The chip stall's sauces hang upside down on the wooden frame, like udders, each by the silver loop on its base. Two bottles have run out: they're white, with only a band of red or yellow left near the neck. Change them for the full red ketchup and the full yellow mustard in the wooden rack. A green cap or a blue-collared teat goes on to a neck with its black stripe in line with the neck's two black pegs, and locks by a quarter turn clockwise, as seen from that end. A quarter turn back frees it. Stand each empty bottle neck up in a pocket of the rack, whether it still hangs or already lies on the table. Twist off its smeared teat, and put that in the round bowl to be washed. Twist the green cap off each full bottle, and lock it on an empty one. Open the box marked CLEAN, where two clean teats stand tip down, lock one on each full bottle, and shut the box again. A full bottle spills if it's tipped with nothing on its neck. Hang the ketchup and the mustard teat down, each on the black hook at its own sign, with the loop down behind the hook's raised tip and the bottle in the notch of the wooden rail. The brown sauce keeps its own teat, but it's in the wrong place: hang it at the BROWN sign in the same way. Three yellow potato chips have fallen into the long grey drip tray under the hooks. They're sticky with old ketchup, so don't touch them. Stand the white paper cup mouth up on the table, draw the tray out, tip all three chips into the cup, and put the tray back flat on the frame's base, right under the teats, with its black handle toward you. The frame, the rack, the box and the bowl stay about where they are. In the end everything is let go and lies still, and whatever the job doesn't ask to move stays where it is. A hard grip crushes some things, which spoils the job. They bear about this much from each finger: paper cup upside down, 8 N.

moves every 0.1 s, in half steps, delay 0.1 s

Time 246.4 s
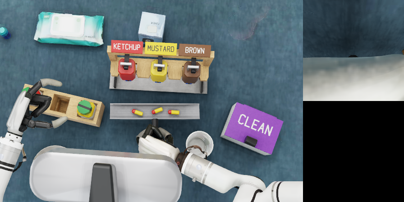C580 R502761276496586551400495501017e594688237 L443727289598494517482489598075e389677216

R498466436499492508490
R498478462500496506490
R498484462500496506490
R499484452501494508490
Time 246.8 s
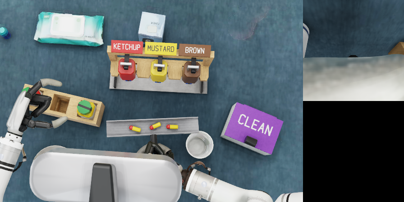C580 R501755265490586550401490496017e598687234 L443727289598494517482489598075e389677216

R497484448501492508490
R500486462500496506490
R498488472
R499490478500498502490
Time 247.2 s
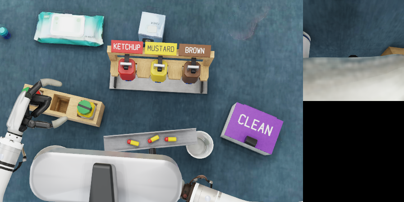C580 R501753256484585550401486492017e600687231 L443727289598494517482489598075e389677216

R499492480500496504490
R501492482
R501494486
R499494486500498502490
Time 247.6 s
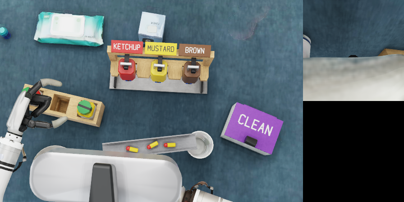C580 R501752252482585550402485490017e600688230 L443727289598494517482489598075e389677216

R499494486
R499492486500498504490
R499494490
R502496496
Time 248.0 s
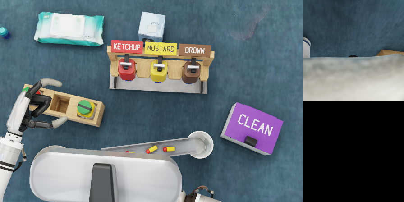C580 R500751249480585549402483488017e601688230 L443727289598494517482489598075e389677216

hold
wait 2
R500494500498500504490
R502494502499500508490
R502492504499498508490
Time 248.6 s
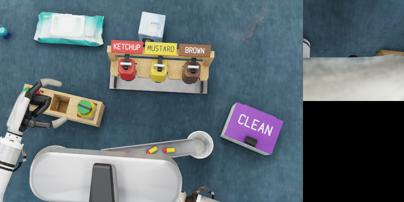C580 R500750249478585548402481489017e601688230 L443727289598494517482489598075e389677216

R500492502497498510490
R504486502497500516490
R506484502497500522490
R504482500497500522490
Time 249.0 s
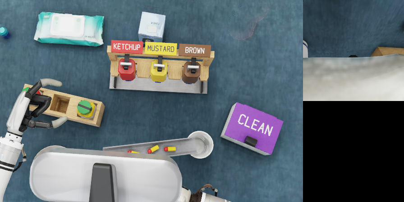C580 R501748250470583546405471489017e600688230 L443727289598494517482489598075e389677216

R504484500499500520490
R506484500497500520490
R508484499497500520490
R508484499497498520490
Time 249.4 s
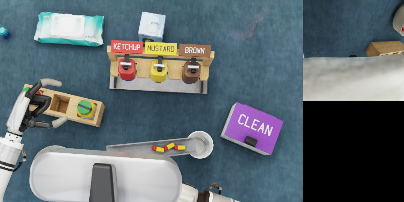C580 R503745250458579545410458490017e599691229 L443727289598494517482489598075e389677216

R508486499497498518490
R506484500499500516490
R506484500497500516490
R506486500497500516490
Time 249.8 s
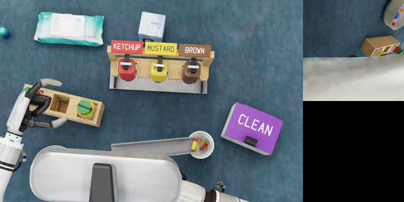C580 R504742250448574544416447490017e598693228 L443727289598494517482489598075e389677216

R508486499497500516490
R506486498497498514490
R506488500499500512490
R506488498499500512490
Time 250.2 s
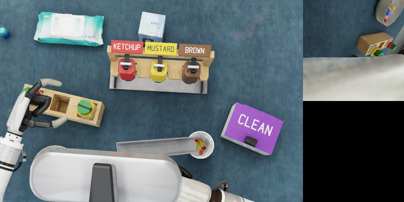C580 R506739251441569543422439491017e596696226 L443727289598494517482489598075e389677216

R506488498497498514490
R508488499497498514490
R508488499499500512490
R508488497499500512490
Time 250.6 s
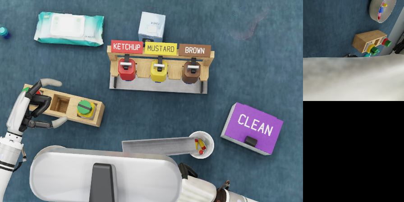C580 R508737251435564542427432492017e595698224 L443727289598494517482489598075e389677216

R508490499497500512490
R504494500499500508490
hold
hold
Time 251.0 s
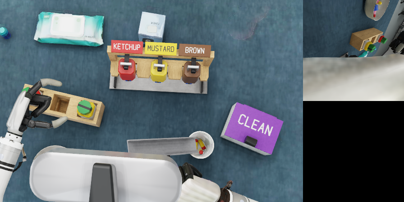C580 R509736251432560542431428492017e594700223 L443727289598494517482489598075e389677216

hold
hold
hold
hold
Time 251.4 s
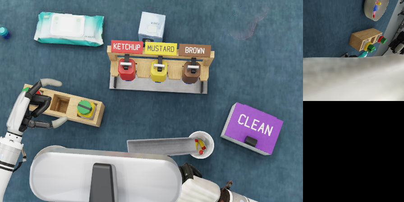C580 R509736251432560542432427492017e594700223 L443727289598494517482489598075e389677216

hold
R496502498500500494490
R492506499501500488490
R486514501502498476490
R480520501504500468490
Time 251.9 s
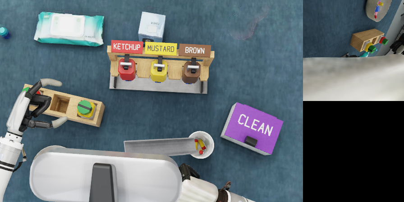C580 R508736251435563542427432492017e595698224 L443727289598494517482489598075e389677216

R481526519506500466490
R484528537506502466490
R494530557508506469490
R496530562508504475490
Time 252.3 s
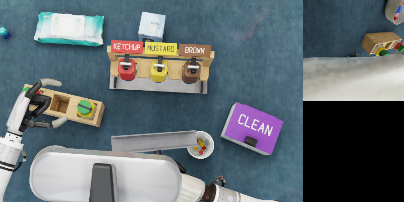C580 R504741256453575546413451490017e598691230 L443727289598494517482489598075e389677216

R500528560509504479490
R502536556507506478490
R503546554503510478490
R503546550501510480490
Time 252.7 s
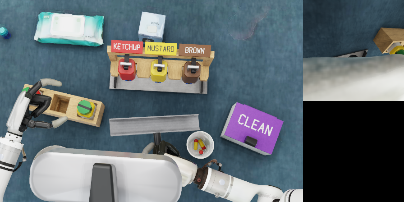C580 R504748268467579552406466492017e596688235 L443727289598494517482489598075e389677216

R499548544499508480490
R499554542499508478490
R501552540497508480490
R498550538497508482490
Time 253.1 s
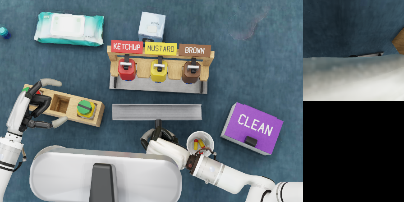C580 R504759277482583553402480499017e592689237 L443727289598494517482489598076e389677216

R498544536497506482490
R496536528497506484490
R498528524499504488490
R497524516497502492490
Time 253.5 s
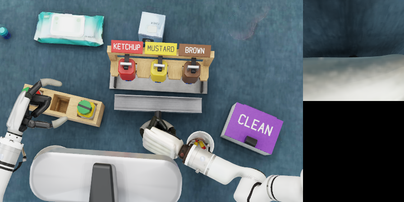C580 R504767284495585552400491504017e588691239 L443727289598494517482489598076e389677216

R499518514497502492490
R499514512498502494490
R499514510500502494490
R499514510500502494490
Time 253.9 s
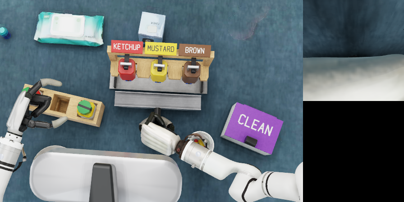C580 R504770287500586551400496506017e586692240 L443727289598494517482489598076e389677216

R499512508
R501512510500502496490
R499510508500502494490
R498506502
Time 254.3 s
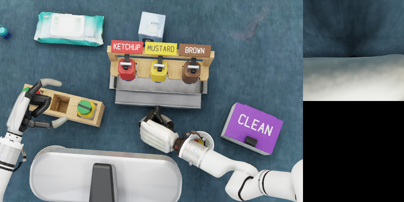C580 R504773289503586551400499507017e584692240 L443727289598494517482489598076e389677216

hold
hold
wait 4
R501504512502498500490
R500508524
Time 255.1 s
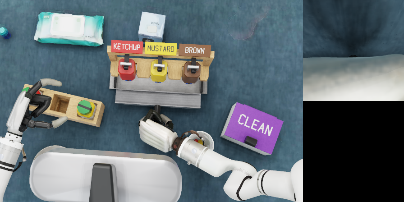C580 R504774289504586550400500507017e584693240 L443727289598494517482489598076e389677216

R502512534
R500516536
R500510536
R498502528
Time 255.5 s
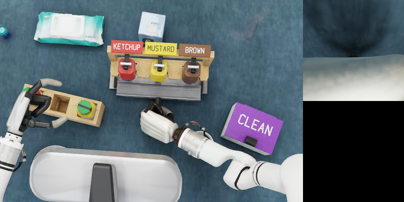C580 R504776296504586551400500507017e579693242 L443727289598494517482489598076e389677216

R500500524
R501500514
R501498512
R499500512
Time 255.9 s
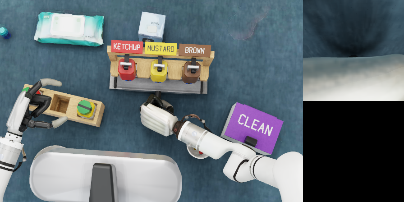C580 R504777301504586551400500507017e576693243 L443727289598494517482489598076e389677216

R501500514
R501500512
R501500510
R498502506
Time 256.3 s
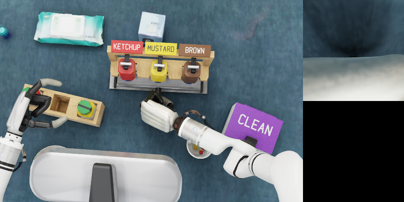C580 R505777303504586551400500507017e575693244 L443727289598494517482489598076e389677216

R498506500
R498504498502500502526
R500502500502500502526
R502502500500500500515
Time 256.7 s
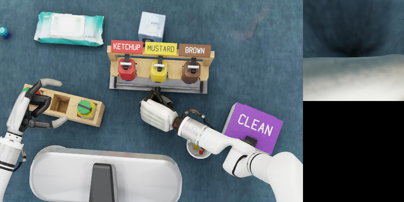C580 R504777304503585552400500507024e573694243 L443727289598494517482489598076e389677216

R502502500500500500505
hold
hold
hold
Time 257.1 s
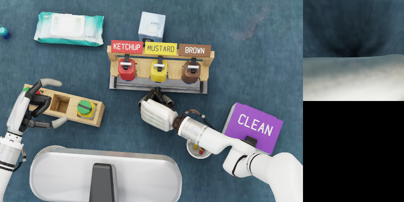C580 R504777304503585552400499507032e574694243 L443727289598494517482489598076e389677216

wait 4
R499486488
R498472476
R520454467494502502500
R540442459488506505500
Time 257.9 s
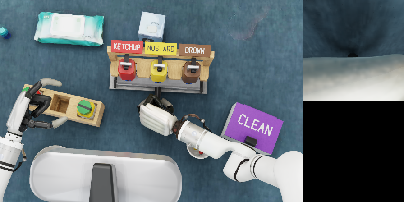C580 R504773299503585552400499506032e578691244 L443727289598494517482489598076e389677216

R561454476484508505500
R569472490482510507500
R570480498486508505500
R566480492484506507500
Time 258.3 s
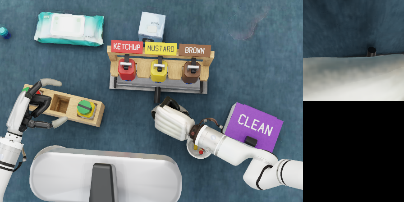C580 R516766294501591541401495512032e591681243 L443727289598494517482489598076e389677216

R568478494484508507500
R568480496486508505500
R562480494486506505500
R556482494488504505500
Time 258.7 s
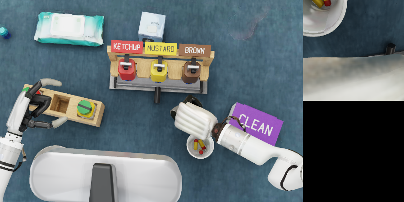C580 R529762292497596529402492518032e598673242 L443727289598494517482489598076e389677216

R548484497492504503500
R538488500494504500500
R528490498494504502500
R524492498494502502500
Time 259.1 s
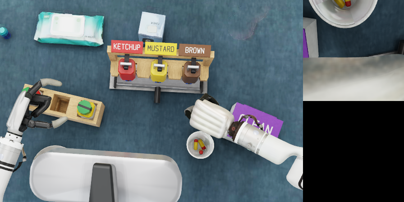C580 R537759291496597523403490522032e601667241 L443727289598494517482489598076e389677216

R520494499
R518494501498502500500
R514494499
R516494499496502502500
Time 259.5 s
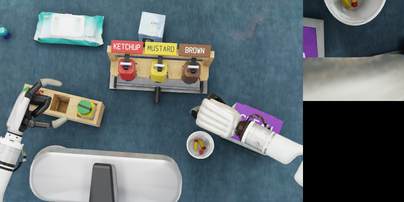C580 R541758291495598520403490524032e602665241 L443727289598494517482489598076e389677216

R516494499
R516494501
R508498501
hold
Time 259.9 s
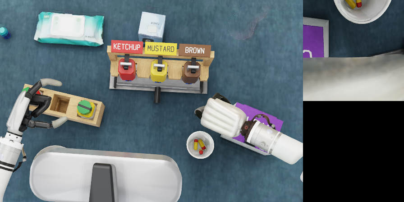C580 R543757291494598518404489524032e603664240 L443727289598494517482489598076e389677216

hold
hold
hold
hold
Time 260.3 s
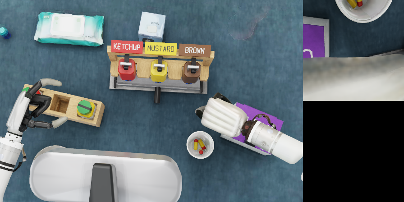C580 R544757291494598518404489525032e603664240 L443727289598494517482489598076e389677216

hold
hold
hold
hold
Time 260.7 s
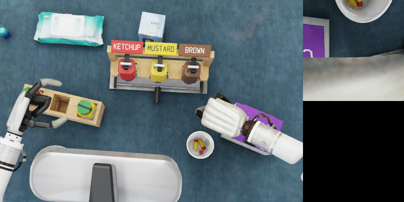C580 R544757291494598518404489525032e603664240 L443727289598494517482489598076e389677216

hold
hold
hold
hold
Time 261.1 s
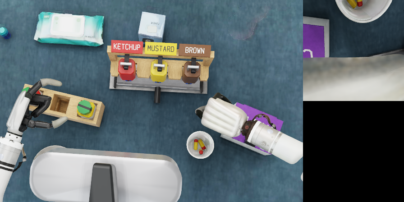C580 R544757291494598518404489525032e603664240 L443727289598494517482489598076e389677216

done
